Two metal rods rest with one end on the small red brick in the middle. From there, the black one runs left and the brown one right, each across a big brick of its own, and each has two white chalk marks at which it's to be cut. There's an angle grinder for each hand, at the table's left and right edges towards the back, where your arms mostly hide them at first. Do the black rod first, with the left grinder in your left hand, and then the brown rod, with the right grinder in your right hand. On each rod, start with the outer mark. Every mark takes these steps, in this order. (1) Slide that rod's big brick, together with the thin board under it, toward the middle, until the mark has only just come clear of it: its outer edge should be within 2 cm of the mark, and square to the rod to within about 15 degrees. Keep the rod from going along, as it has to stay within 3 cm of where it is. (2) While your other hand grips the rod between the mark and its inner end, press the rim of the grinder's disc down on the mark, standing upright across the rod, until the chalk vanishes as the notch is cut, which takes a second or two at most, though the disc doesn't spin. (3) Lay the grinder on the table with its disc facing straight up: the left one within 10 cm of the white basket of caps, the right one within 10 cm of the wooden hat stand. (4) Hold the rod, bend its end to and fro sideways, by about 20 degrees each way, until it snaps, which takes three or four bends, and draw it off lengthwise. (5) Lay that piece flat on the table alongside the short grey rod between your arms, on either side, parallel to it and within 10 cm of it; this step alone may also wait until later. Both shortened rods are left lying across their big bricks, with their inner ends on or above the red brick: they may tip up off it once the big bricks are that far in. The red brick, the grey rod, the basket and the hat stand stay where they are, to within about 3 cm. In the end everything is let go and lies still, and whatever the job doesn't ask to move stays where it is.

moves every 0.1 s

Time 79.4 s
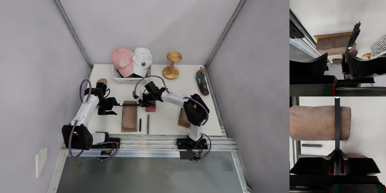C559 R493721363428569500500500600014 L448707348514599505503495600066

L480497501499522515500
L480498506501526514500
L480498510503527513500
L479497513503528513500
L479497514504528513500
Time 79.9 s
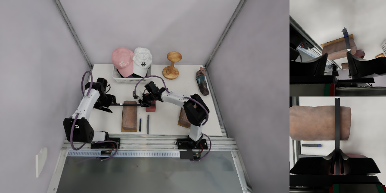C559 R493721363428569500500500600014 L442706352501600504532496595066

L478496517505528513500
L477497518505528513505
L476497520506528513505
L476497521506528513505
L477496523507528513500
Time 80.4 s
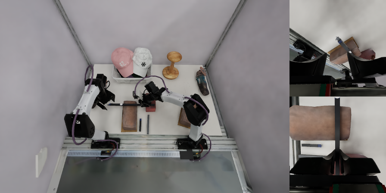C559 R493721363428569500499500600014 L436705358491599509560498580071

L477496524507527513500
L477496525508527513500
L477497525508527514500
L477497526508528514500
L478497528508528514500
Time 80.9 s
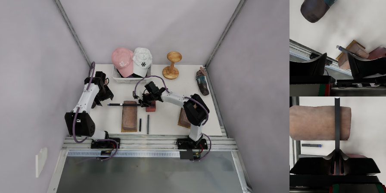C559 R493721363428569499499500600014 L429704364484597519582503557072

L478497529509527513500
L477498530509527513500
L476499531509527513500
L475502532509527514507
L474505532508528514507
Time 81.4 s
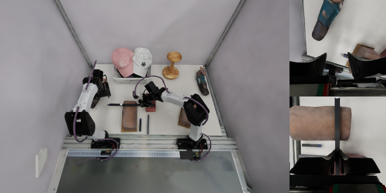C559 R493721363428569499499500600014 L422703372480592533595510529076

L474510532508528514507
L475513531507528513500
L477515531507528513500
L479515533507528512500
L481514532508527511505
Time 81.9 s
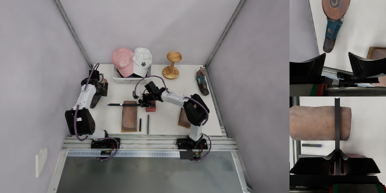C559 R493721363428569499499500600014 L412707381478588543597524501080

L484512530508525510505
L487510527507522508500
L493507521506517505500
L496507519506514504500
L497507515505512503500
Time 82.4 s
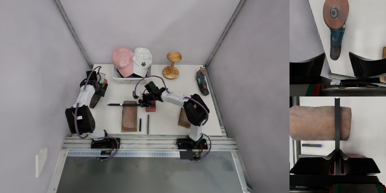C559 R493721363428569499499500600014 L407710387481584551593532482084

L497508514505511503500
L496508513505510503500
L496509513505510502500
L497509512504510502500
L498508511504508502500
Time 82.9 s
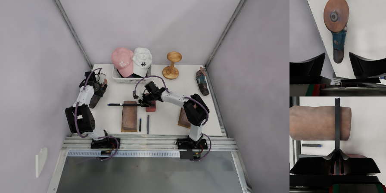C559 R493721363428569499499500600014 L404711390483582554589536473084

L501506509504506501500
L502505507503504500500
L503505505503503499500
L503505505503502499500
L503504505503502499500
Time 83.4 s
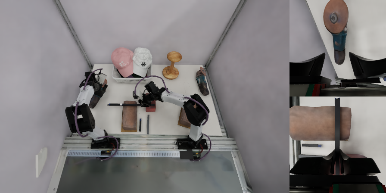C559 R493721363428569499499500600014 L404711391484582555588538470084

L502504504503501499500
L502504503503501499500
L502503502
L501500502
L500497502
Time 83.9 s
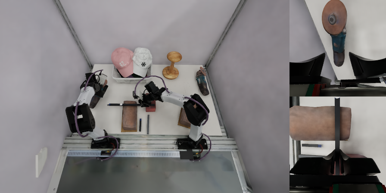C559 R493721363428569499499500600014 L405713392485581557588537470084

L500497501
L500498500
L500498499
L500498499
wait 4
L498513501500499500500
L497528502499498500500
L497529503
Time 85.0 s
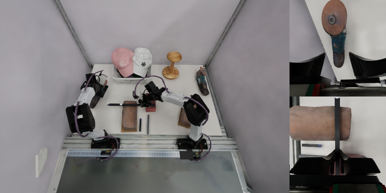C559 R493721363428569499499500600014 L405716392485580558588538470084

L495535508
L493536515
L490537518
L490539519
L492531517
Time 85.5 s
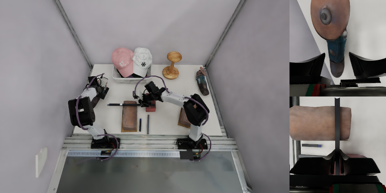C559 R493721363428569499499500600014 L402728395484582556588537471084

L494523515
L497514510502500500460
L498509506501501500460
L499508503500501500460
L498507503500500501460
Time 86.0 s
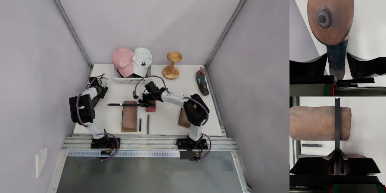C559 R493721363428569499499500600014 L402731398485581557589537471067

L498507503500500501460
L498507503500500501460
L494487516508500503490
L490468530516500506490
L486447540523500508490
L483426551530499511490
L483427551530499511490
L483428550530500510490
L483428550530500510490
L484428550530500510490
L483428550530500510490
L483428550530500510490
L484429550530500510490
L485430549529499509490
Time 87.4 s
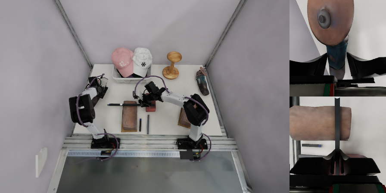C559 R493721363428569499499500600014 L401730398484580558588538471067

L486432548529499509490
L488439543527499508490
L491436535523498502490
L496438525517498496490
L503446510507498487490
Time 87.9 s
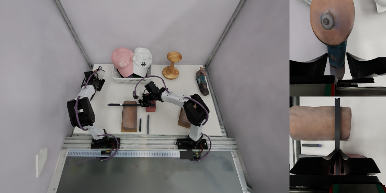C559 R493721363428569499499500600014 L398704410481562576585549482048

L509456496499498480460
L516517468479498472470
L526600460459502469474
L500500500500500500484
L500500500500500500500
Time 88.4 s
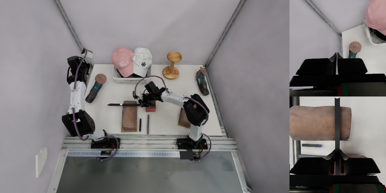C559 R493721363428569499499500600014 L395659411479533592586551502000

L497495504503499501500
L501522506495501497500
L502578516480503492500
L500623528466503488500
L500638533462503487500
